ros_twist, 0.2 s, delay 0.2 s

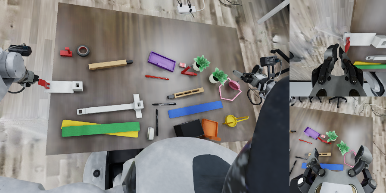R 434 -469 267, 82 16 -56, 19 -98 0, 121. L 407 487 88, 14 1 -99, -1 -100 -1, 0. Camera 141 208 875, 24 -26 -94, -6 -96 26

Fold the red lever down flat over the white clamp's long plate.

right_twist: {linear: {x: 0.000, y: 0.000, z: 0.000}, angular: {x: 0.00, y: 0.00, z: 0.00}}
right_gripper: {position: 0.121}
left_twist: {linear: {x: 0.003, y: 0.003, z: -0.001}, angular: {x: 0.00, y: 0.00, z: 0.00}}
left_gripper: {position: 0.000}
